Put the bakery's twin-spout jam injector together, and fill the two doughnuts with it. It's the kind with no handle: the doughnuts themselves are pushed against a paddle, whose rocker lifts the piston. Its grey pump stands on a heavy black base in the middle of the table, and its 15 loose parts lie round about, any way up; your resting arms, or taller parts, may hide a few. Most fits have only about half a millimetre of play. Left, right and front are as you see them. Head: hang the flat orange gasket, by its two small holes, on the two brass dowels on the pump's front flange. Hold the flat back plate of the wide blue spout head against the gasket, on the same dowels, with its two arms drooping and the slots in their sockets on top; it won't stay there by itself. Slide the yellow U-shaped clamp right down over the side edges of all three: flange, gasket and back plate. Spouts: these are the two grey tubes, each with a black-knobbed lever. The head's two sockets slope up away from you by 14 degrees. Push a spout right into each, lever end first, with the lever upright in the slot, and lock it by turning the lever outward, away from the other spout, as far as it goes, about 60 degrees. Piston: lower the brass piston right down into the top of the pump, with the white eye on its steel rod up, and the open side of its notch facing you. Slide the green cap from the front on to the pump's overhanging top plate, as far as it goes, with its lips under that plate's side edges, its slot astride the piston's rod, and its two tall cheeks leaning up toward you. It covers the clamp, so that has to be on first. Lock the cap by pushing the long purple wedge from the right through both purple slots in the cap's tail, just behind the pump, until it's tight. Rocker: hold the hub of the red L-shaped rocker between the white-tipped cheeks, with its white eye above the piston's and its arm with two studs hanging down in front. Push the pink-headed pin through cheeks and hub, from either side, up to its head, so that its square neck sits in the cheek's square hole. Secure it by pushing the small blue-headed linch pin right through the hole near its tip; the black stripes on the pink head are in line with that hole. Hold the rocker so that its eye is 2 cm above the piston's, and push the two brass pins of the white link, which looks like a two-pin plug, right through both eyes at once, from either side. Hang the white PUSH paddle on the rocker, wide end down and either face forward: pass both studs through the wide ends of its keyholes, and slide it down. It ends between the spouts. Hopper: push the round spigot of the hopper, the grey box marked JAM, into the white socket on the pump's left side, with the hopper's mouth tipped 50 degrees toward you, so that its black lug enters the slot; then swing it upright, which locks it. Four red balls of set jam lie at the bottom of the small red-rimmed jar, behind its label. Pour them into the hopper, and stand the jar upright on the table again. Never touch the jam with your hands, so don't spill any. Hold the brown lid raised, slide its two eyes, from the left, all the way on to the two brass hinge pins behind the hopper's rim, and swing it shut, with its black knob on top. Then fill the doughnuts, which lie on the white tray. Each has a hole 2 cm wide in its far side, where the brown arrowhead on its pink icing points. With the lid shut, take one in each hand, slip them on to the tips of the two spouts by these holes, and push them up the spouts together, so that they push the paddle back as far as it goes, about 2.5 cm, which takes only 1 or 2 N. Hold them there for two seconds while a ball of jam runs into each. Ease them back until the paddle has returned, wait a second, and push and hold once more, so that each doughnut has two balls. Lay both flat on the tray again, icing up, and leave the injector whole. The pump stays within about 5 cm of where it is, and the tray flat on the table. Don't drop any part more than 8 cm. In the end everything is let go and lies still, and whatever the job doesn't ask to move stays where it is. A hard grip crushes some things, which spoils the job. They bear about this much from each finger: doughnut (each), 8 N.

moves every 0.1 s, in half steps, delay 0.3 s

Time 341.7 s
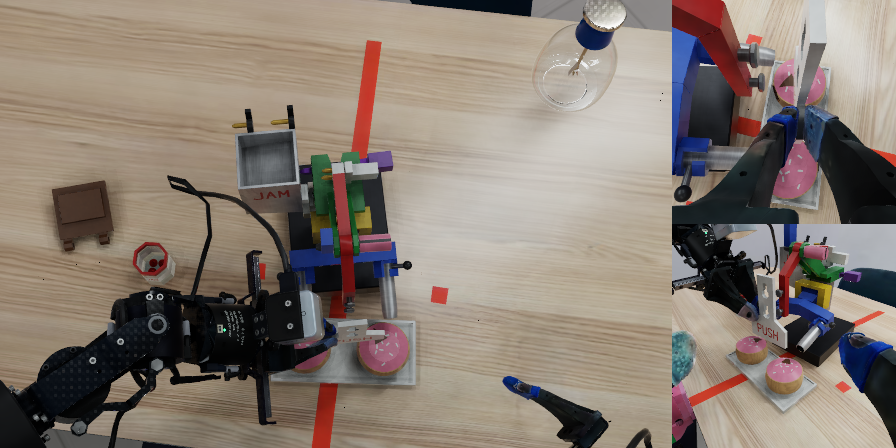C571 R527679266426491566566501575089e571633215 L493702289580558512511505401005e415651249

R498504498 L495498523
L498498514
L499498510
R498502498 L501496508e494488519
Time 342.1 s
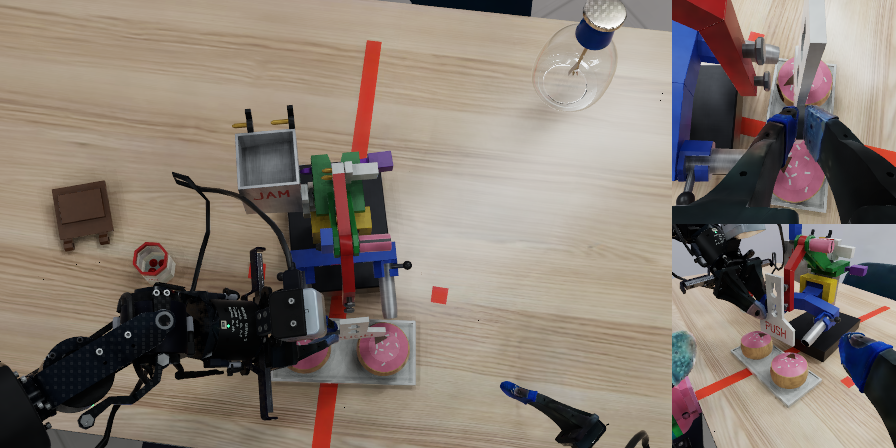C571 R527680265425493565566502576089e571633215 L494703291580559512510506401005e415650252

L501496506e492486521
L496498504
L497498506
L498500504
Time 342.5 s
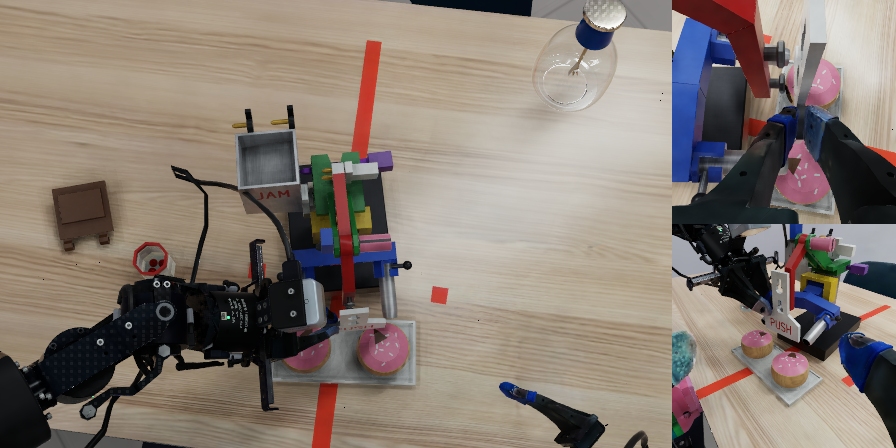C571 R527680265425493565565502576089e571633215 L494703292580558512511506401005e415650254

hold
hold
hold
hold
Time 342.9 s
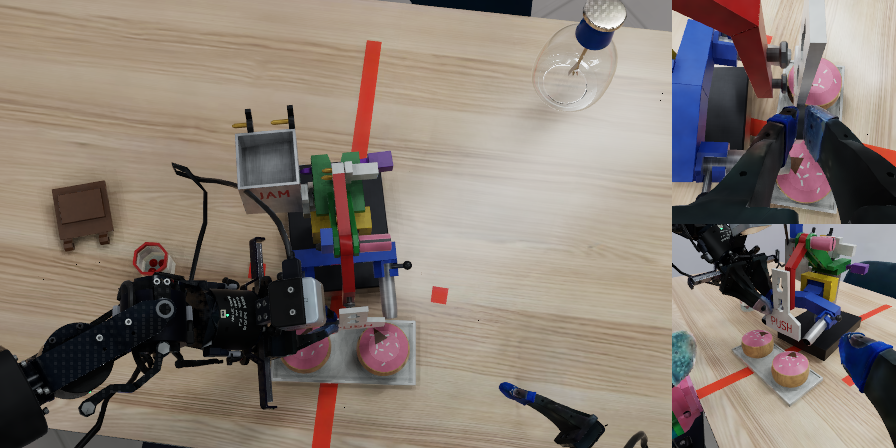C571 R527681265425493565565503576089e571633215 L494703293580559512510506401005e415649255

hold
L496502502
L494502505
L494502503
L498502502498502502496
Le497492512
Le497492510
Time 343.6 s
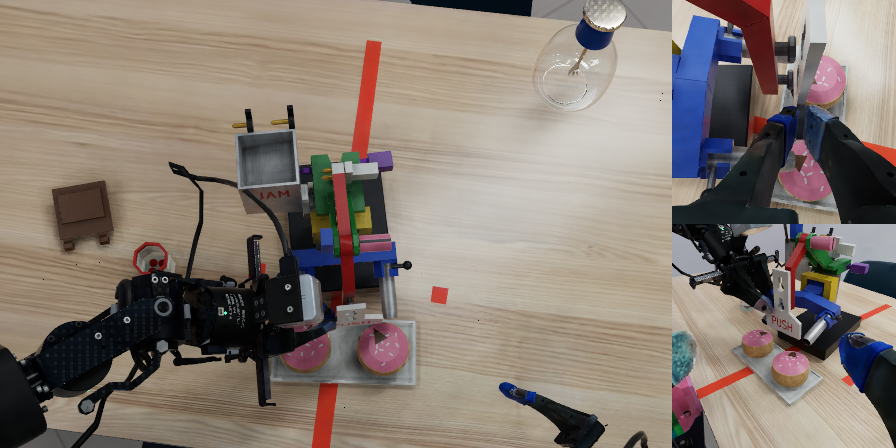C571 R527681265425493565565503576089e571633215 L493703294580558513511506401005e415648256

hold
hold
hold
hold
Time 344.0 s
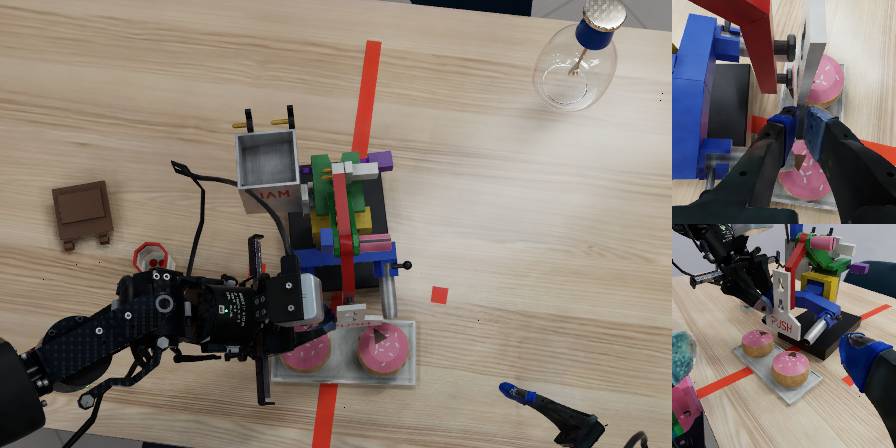C571 R527681265425493565565503576089e571633215 L493703294580559511510505401005e415648257

hold
L498500502
L499498506
L499498510500500498496
L501496510
L501498508
L501498506e497494510
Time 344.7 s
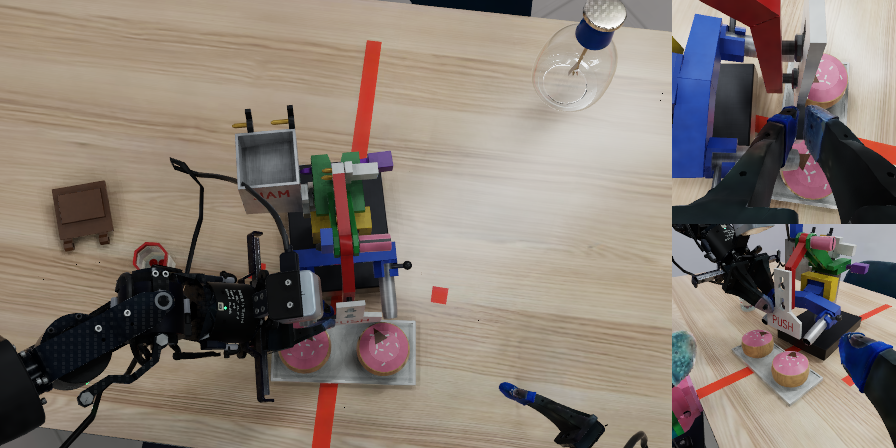C571 R527681265425493565565503576089e571633215 L493703295580559511510506401005e415647258

Le497494508
hold
hold
hold
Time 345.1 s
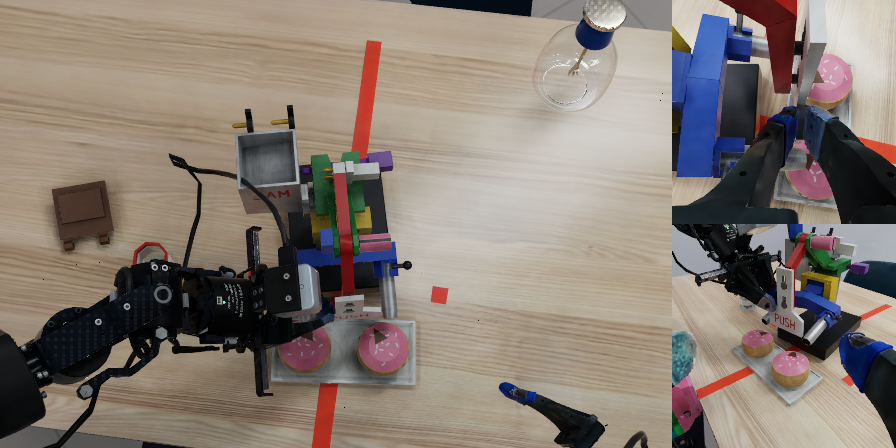C571 R527681265425493565565503576090e571633215 L493703296580559511510505401005e415647259

hold
L500500504
L501500508
L501500506
L500500504
hold
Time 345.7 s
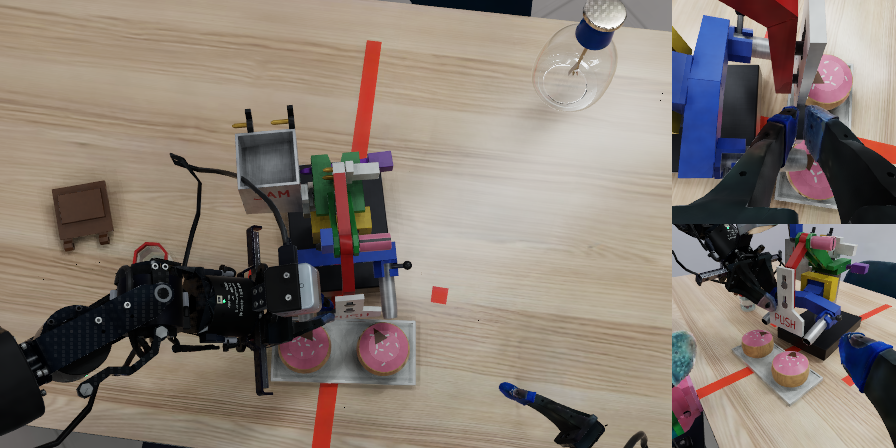C571 R527681265425493565565503576090e571633215 L493703296580559511510506401005e415647259

Le499494510
Le499494508
hold
hold
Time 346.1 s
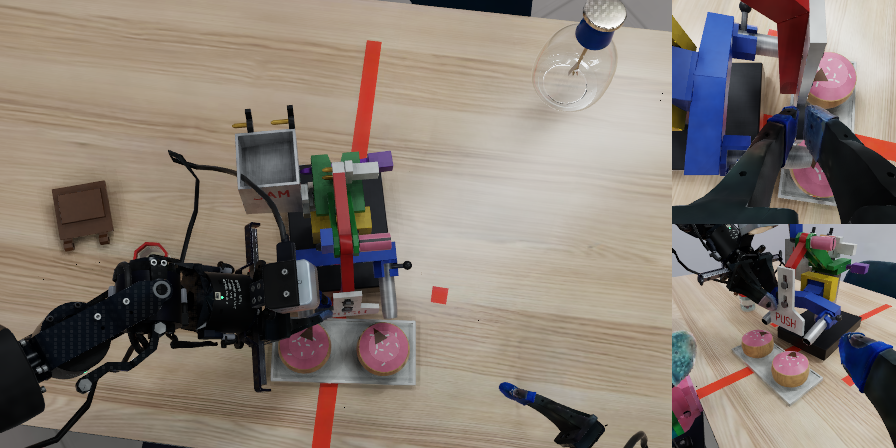C571 R527681265425493565565503576090e571633215 L493703297580559511510505401005e415647260

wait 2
L500506498
L500508500
L502512498
L500516500
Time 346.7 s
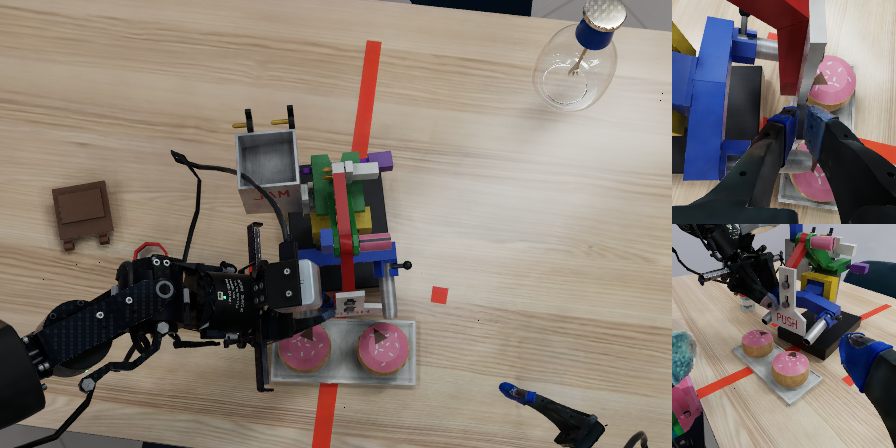C571 R527681265425493565565503576090e571633215 L493703297581558511510505401005e415646260

L500516500
L498516500
L498516500
L496516500
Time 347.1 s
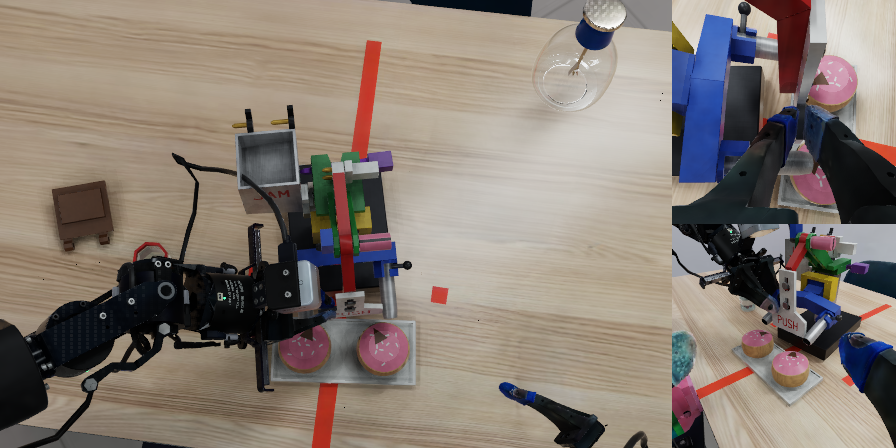C571 R527681265425493565565503576090e571633215 L493704297582557511510505401005e415647261

L496514500
L496514500
L496514498
L496514498
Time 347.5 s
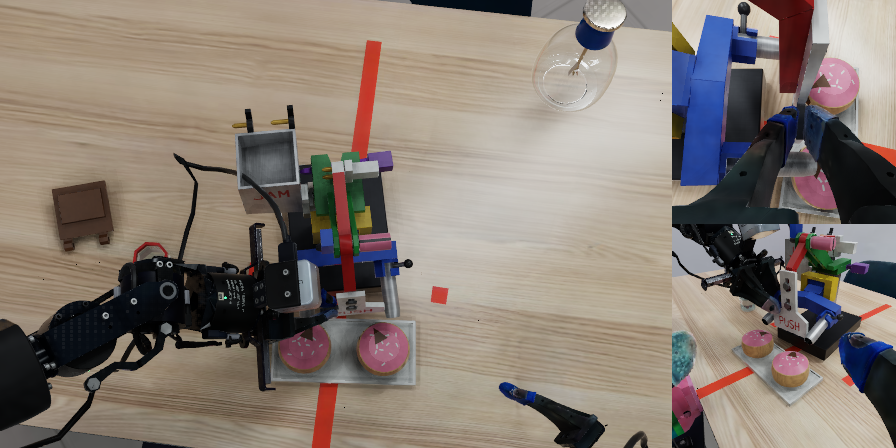C571 R527681265425493565565503576090e571633215 L494704297582556511510506401005e416647261

L494514501
L496512500
L496514500
L494514501
L496514498
L496514498
L496512500
L494512501
L496512500
L496506502502500504496
L496500504
L497496506
L498494504502498502496
L502490504
L503490506
L503490506
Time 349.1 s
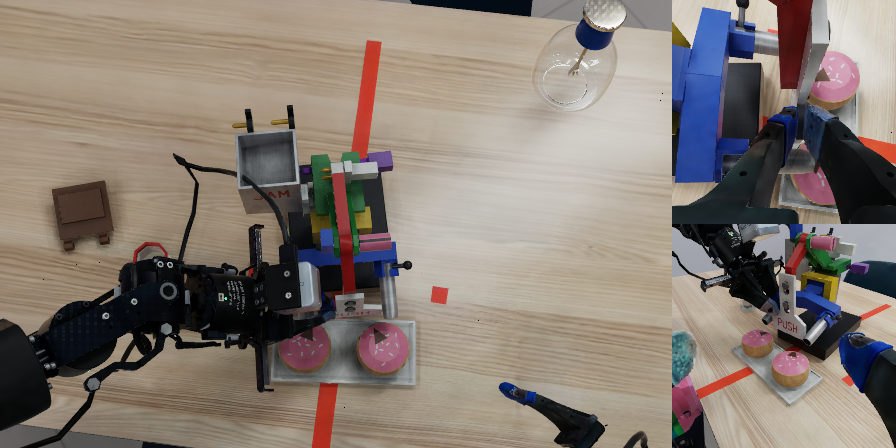C571 R527681265425493565565503576090e571633215 L493705297581558511509506401005e416647261

L503490506502500498496
L503492506
L503492506
L503492506
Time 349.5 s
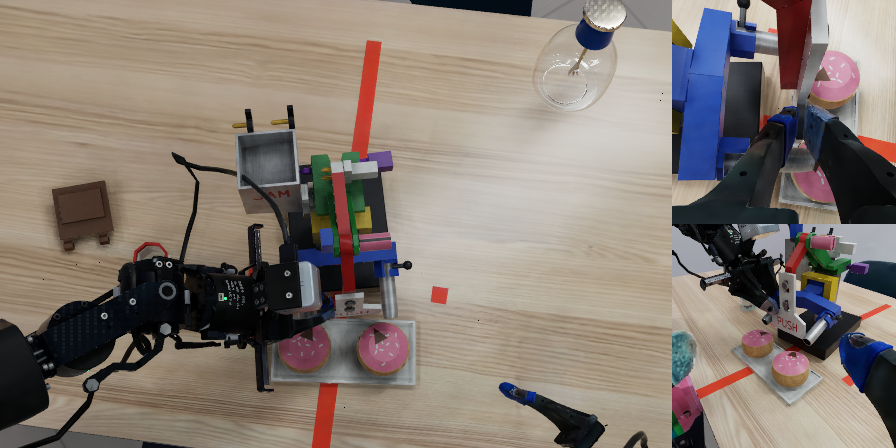C571 R527681265425493565565503576090e571633215 L493705297580558511509506401005e415647261

L503492506
L503492506
L503494506
L504494504
L502494504
L502496504
L502498502
L502498502
hold
L500502500
L500506500
L500512498
L500516496
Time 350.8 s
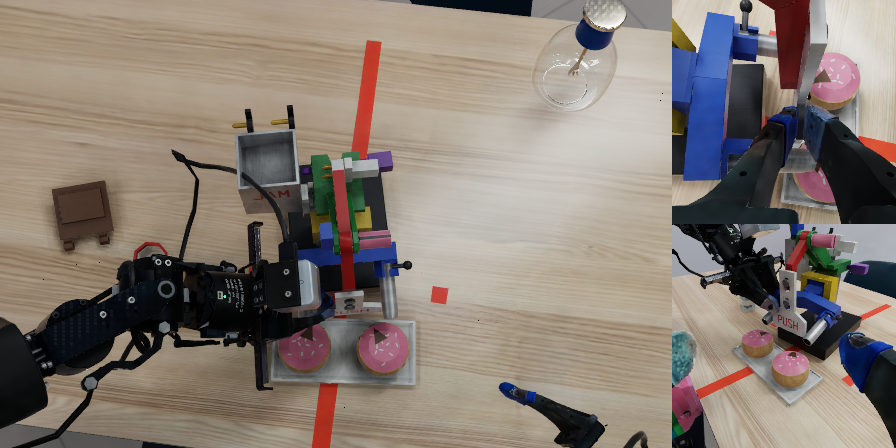C571 R527681265425493565565503576090e571633215 L493704297581558511509507401005e415646261

L500516496
L497516494
L495512494
L495512493
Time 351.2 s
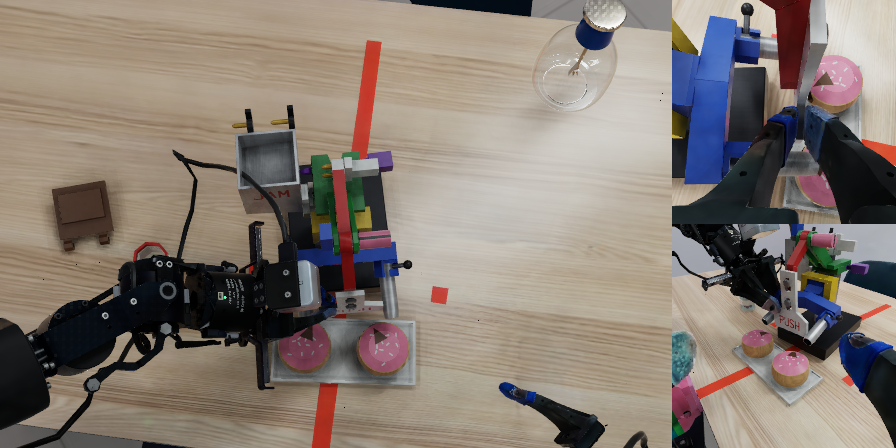C571 R527681265425493565565503576090e571633215 L493704298582556512509508401005e416647261

L495512493
L495512493
L495510494
L496510496
L498508496
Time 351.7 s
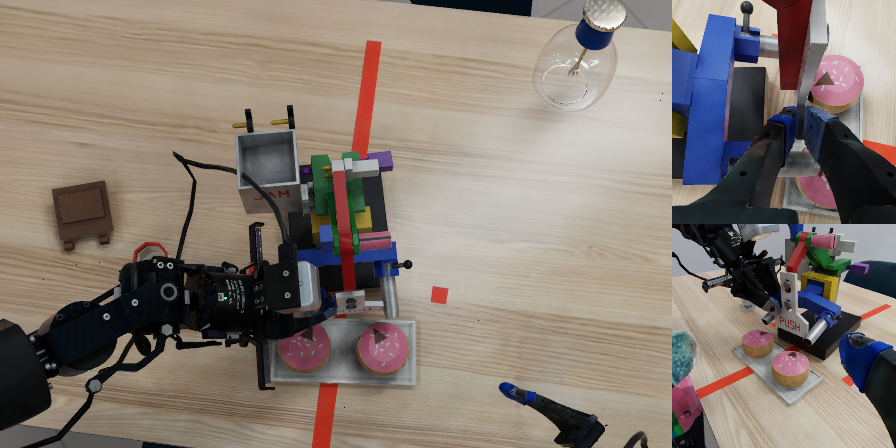C571 R527681265425493565565503576090e571633215 L494705298582556512509508401005e416647261

L498506496
L498502498
hold
L500504498
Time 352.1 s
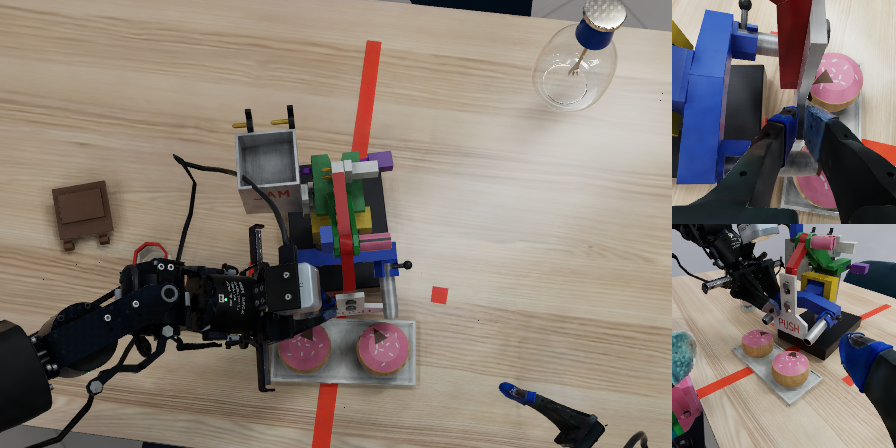C571 R527681265425493565565503576090e571633215 L493705297582557512509507401005e416647261

L500504498
L500506498
L500506500
L500506500
L500506500
L498506500
L498504500
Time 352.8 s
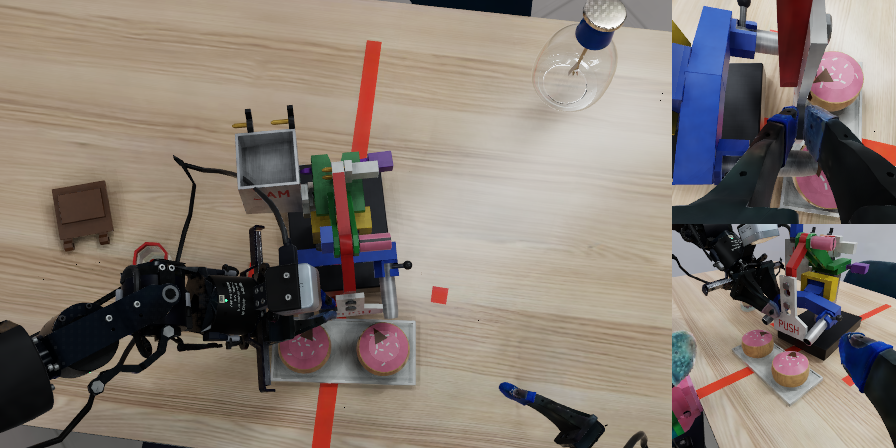C571 R527681265425493565565503576090e571633215 L493706297582556512510507401005e416647261

L498504500
L498504500
L498504500
L498504500
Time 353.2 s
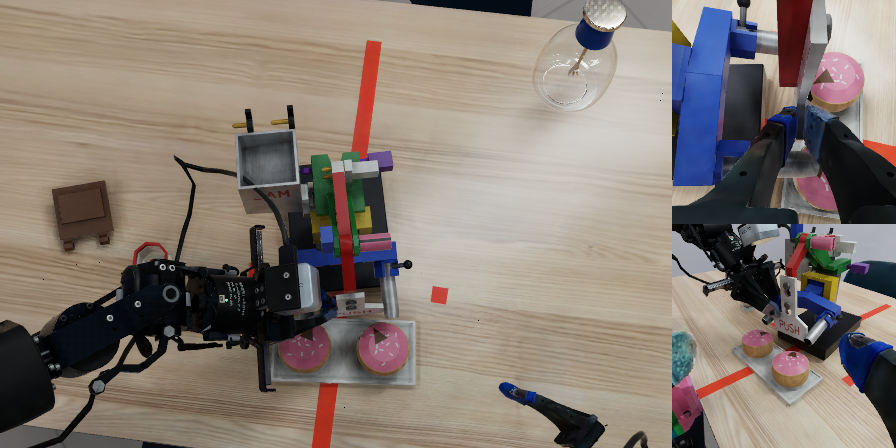C571 R527681265425493565565503576090e571633215 L494706297582556512510507401005e417648261

L498504500
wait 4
L498502500500500500514
L498502500500500500510
L502498498502500498507
L504496498
L504494500
L504494500
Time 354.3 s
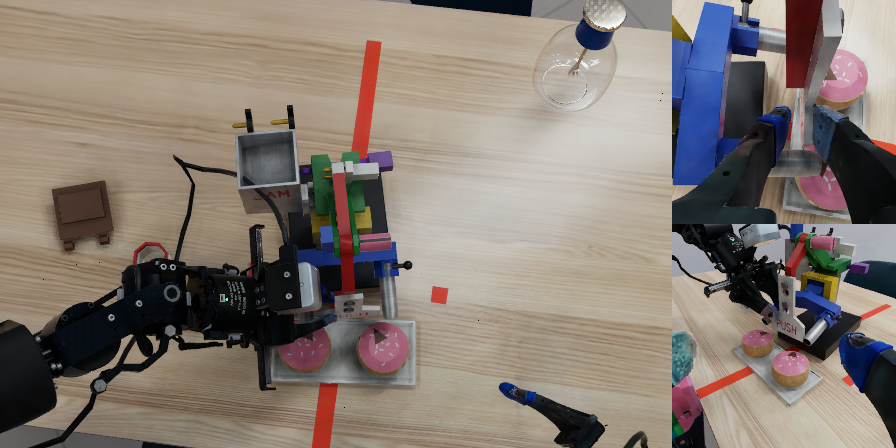C571 R527681265425493565565503576090e571633215 L493707298582557512510507401015e417648261

L504494500
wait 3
L483484492
L466472484
L460468488500490496500
L466468498499480492500
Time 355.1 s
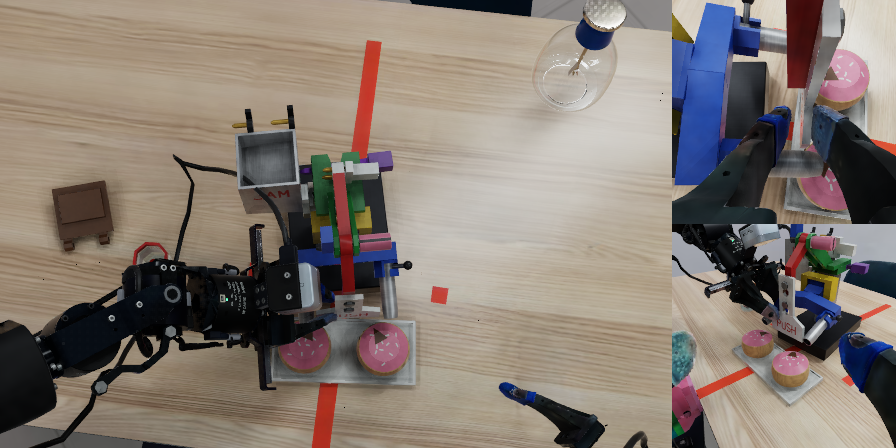C571 R527681265425493565565503576090e571633215 L493706298582556513510508401014e416647260

L474470505501474488500
L477474511503468488500
L480482516500466486500
L480486516500468486500
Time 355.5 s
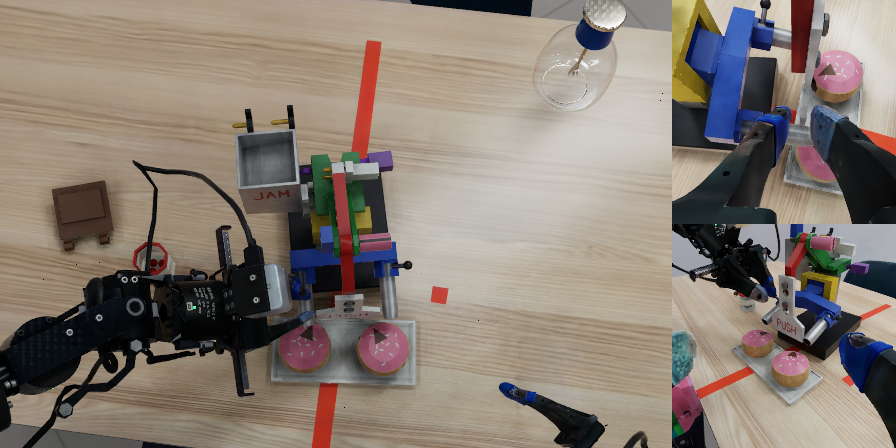C571 R527681265425493565565503576090e571633215 L487700298582552522520510403014e410643256

L478490519503468488540
L480490518502466486540
L478496517500466486535
L476498515500466486516
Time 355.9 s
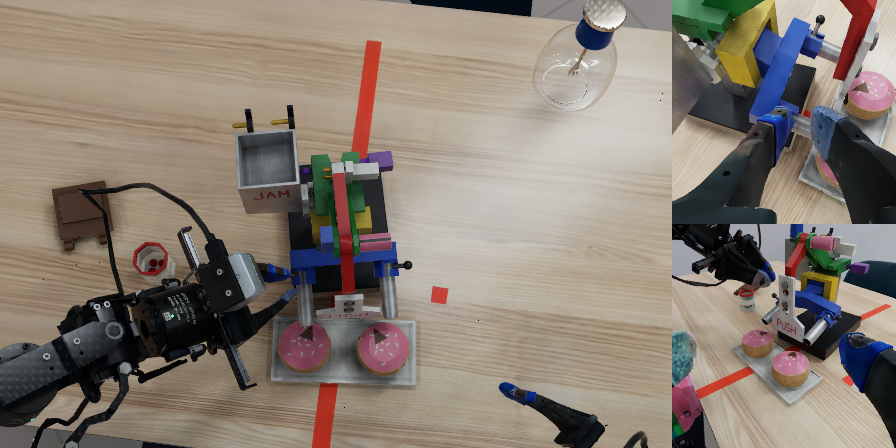C571 R527681265425493565565503576090e571633215 L482695303578544544544511411021e407641251

L467504514501466488506
L463510510501466488500
L450522502499466490500
L439530495497464492500
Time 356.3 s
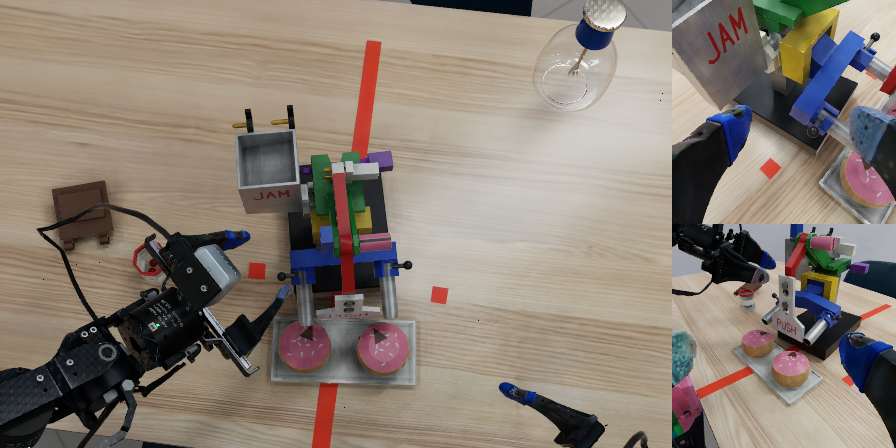C571 R527681265425493565565503576090e571633215 L475694307568535565566509426063e406642247

L459526493496478496500
L460526486496480496500
L446528488500472496500
L450532486498476498500
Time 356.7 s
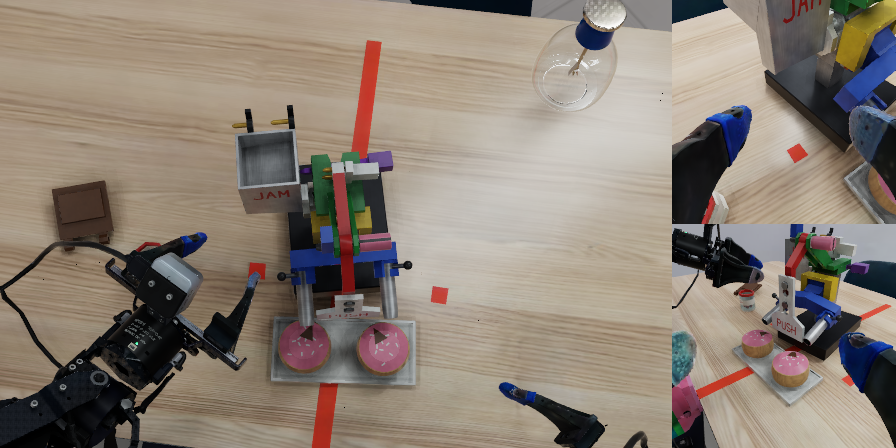C571 R527681265425493565565503576090e571633215 L465697308552531580582507443063e406643242

L454534481496476496500
L444534484498472496500
L452534483496476498500
L456540487496474498500
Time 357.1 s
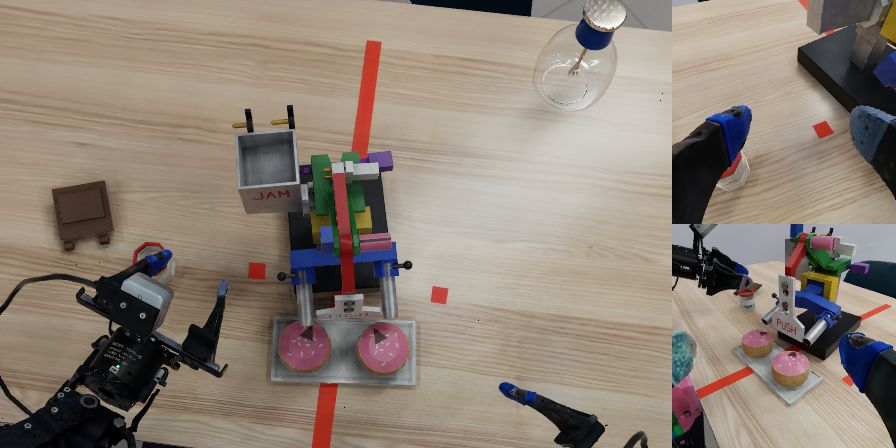C571 R527681265425493565565503576090e571633215 L455701306539529587590506458063e407644238

L455546493498470496500
L465542494498476496500e532528478
L482540504496480496500e537530486
L493540511495480494500
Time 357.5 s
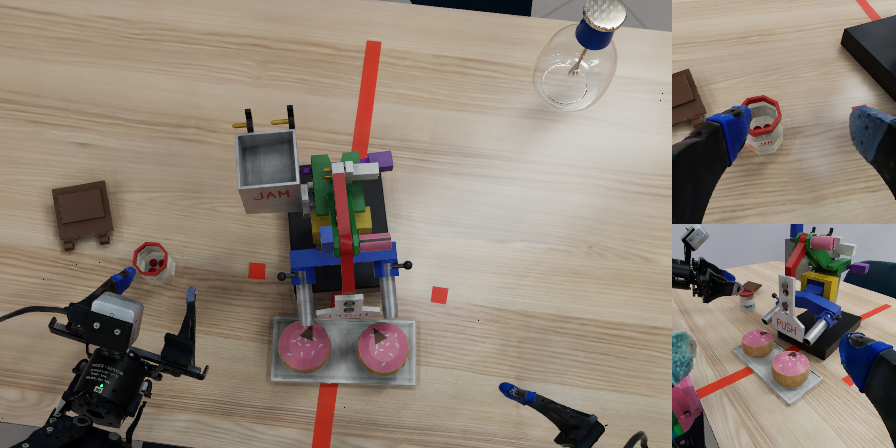C571 R527681265425493565565503576090e571633215 L444708304523529593597506475063e410646234

L499540512497482494500
L500530516499486494500
L499520512500490496500
L504512514500494496500
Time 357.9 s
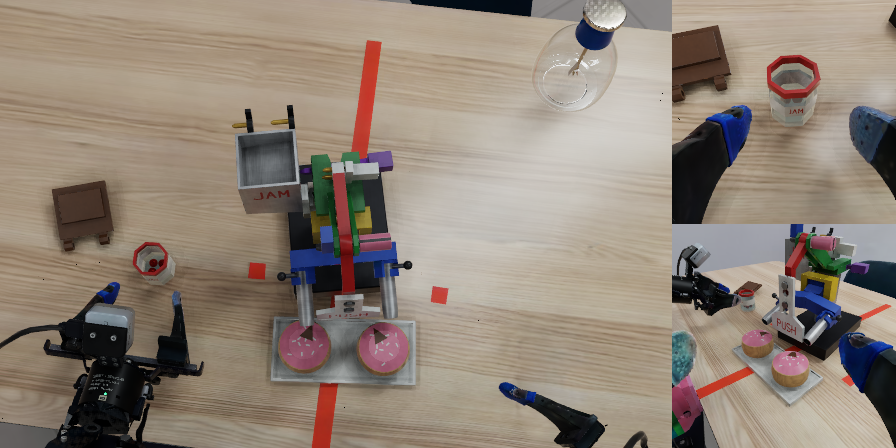C571 R527681265425493565565503576090e571633215 L439716304509532594599505489063e416652232

L506508515
L506506517
L506506517
L508506515
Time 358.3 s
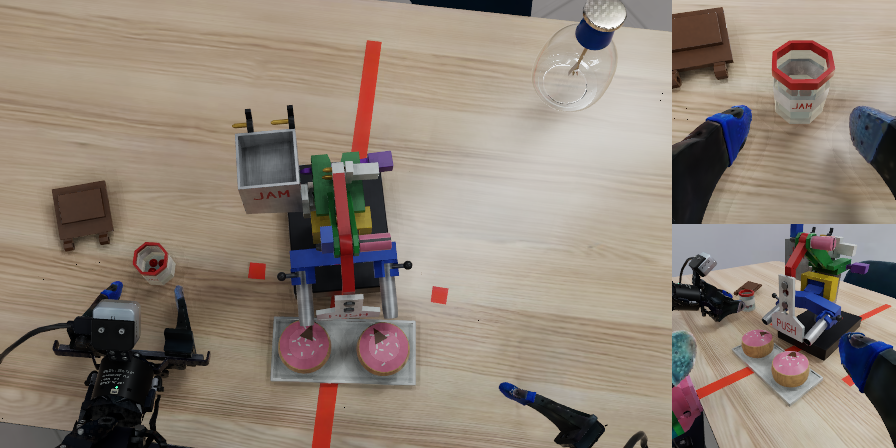C571 R527681265425493565565503576090e571633215 L439720306504532595600504495063e420655233

L507506511
L507506507
L505504506
L504504504
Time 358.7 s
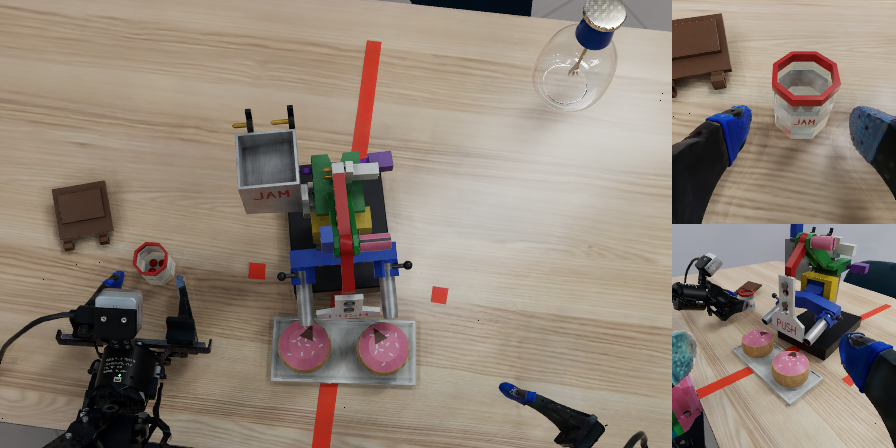C571 R527681265425493565565503576090e571633215 L439720309503531595600504495063e422656235

L506504501
L506504499
L506502501
L504502502
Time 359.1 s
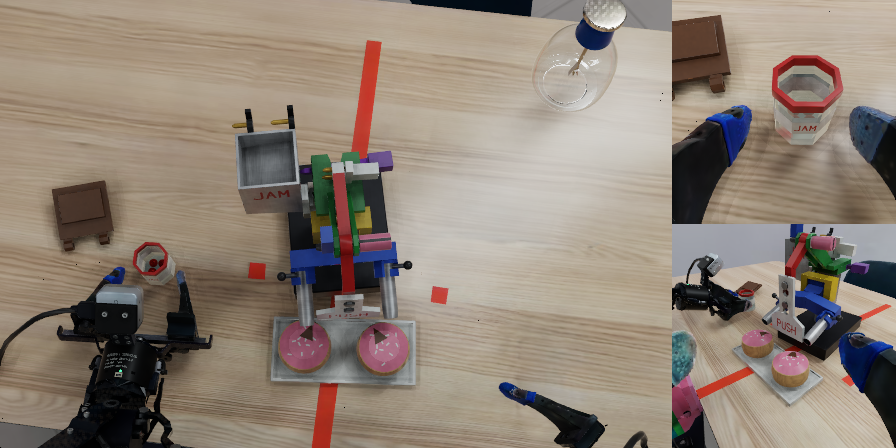C571 R527681265425493565565503576090e571633215 L439721310503531595600504496063e422656236

hold
hold
hold
L501502506
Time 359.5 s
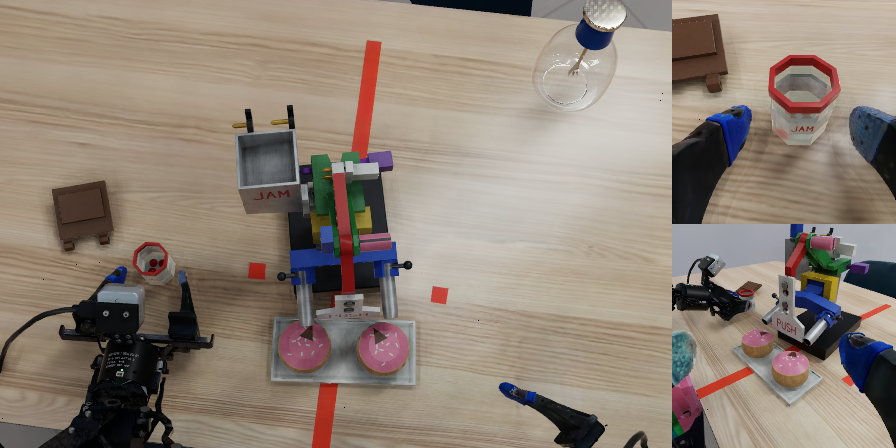C571 R527681265425493565565503576090e571633215 L439721310503531595600503495063e423657236

L501504510
L502504514
L502504514
L501502510
L502502504
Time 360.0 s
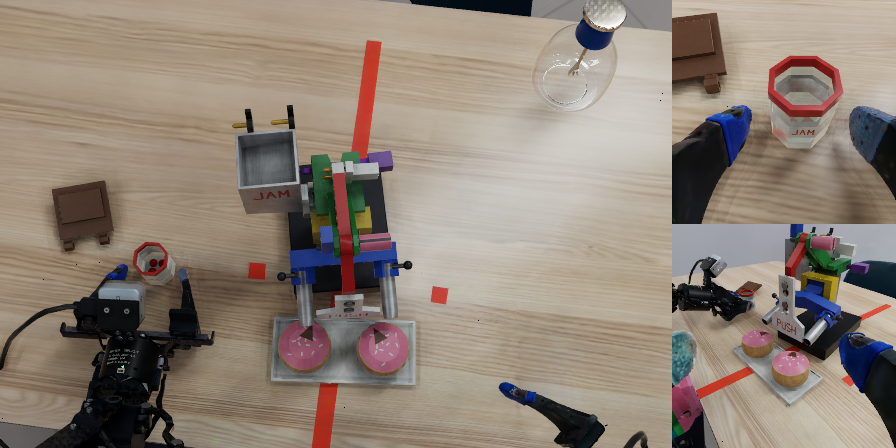C571 R527681265425493565565503576090e571633215 L439722311503532595600503496063e423657237

L502502500498500500461
L502500500498500500461
L502500500500500500474
L502498500500500500487
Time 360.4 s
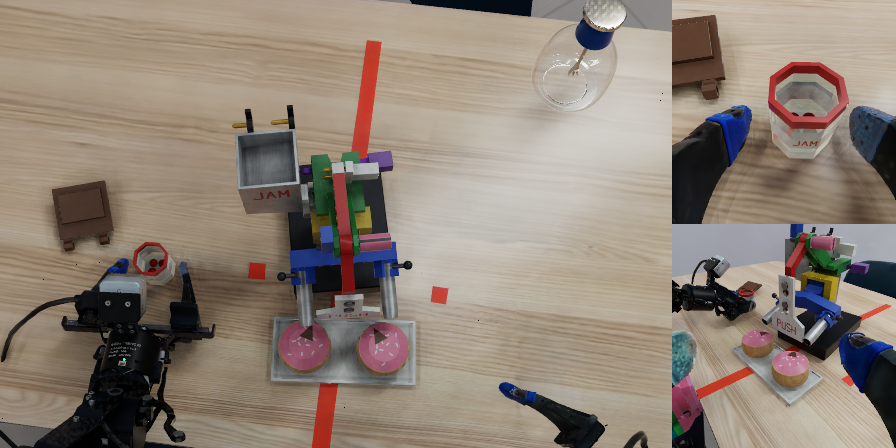C571 R527681265425493565565503576090e571633215 L439722313503532595600503496057e424658238

L500500500500500500487
L500500500500500500487
L498482498
L496464500
L496452500
L490456497
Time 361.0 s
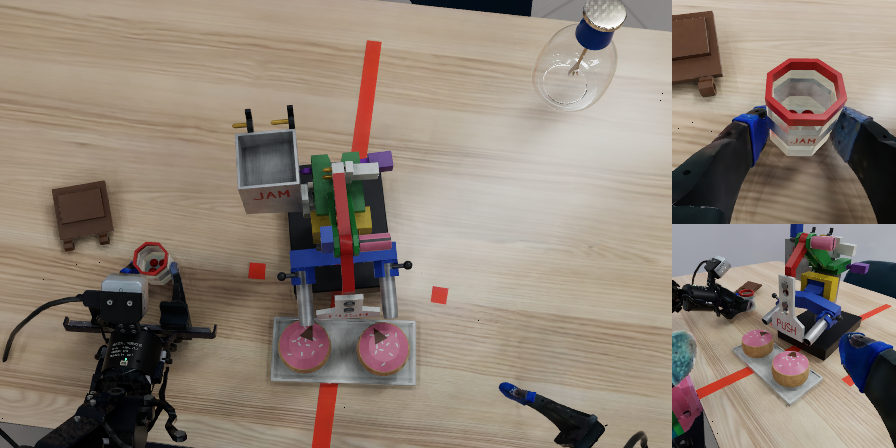C571 R527681265425493565565503576090e571633215 L440722313503533594600502496038e423657238

L492472499
L494488501
L496498500
hold
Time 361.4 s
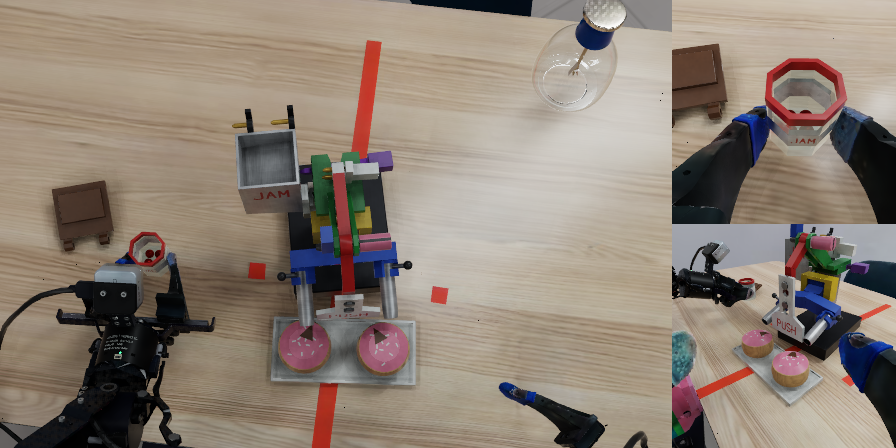C571 R527681265425493565565503576090e571633215 L440714313504532595600502495038e418654236

hold
hold
hold
hold
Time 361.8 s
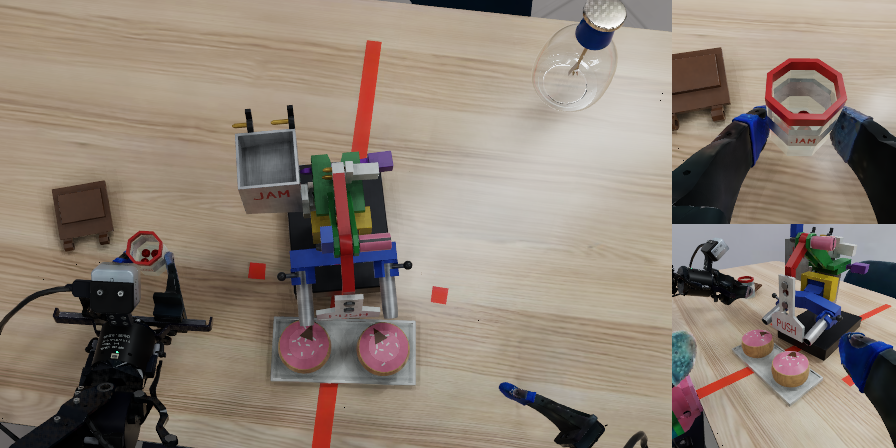C571 R527681265425493565565503576090e571633215 L440713313504533594600502495038e417653236

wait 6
L506486515501512510490
L513474529500524520490
L516462538501530526490
L517454544503532528490
L515454543505532528490
L515454541503530528490
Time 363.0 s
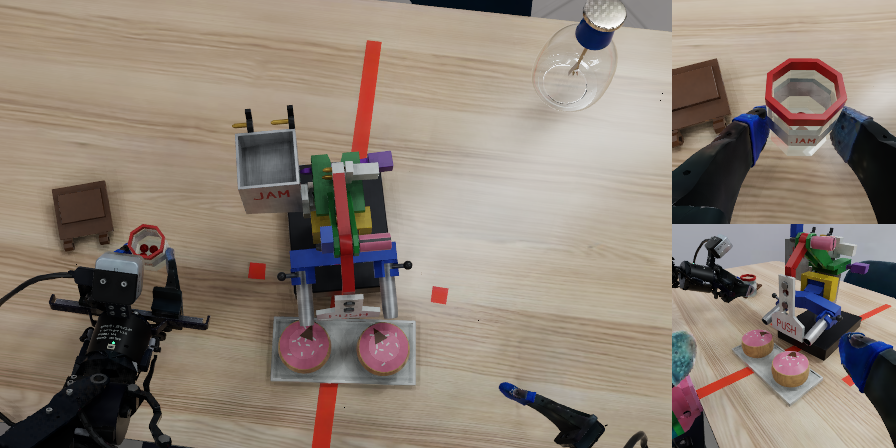C571 R527681265425493565565503576090e571633215 L441711316509536593598510486038e415651238

L518452538503530528490
L520450536503530526490
L520450534503528528490
L520448532505528530490
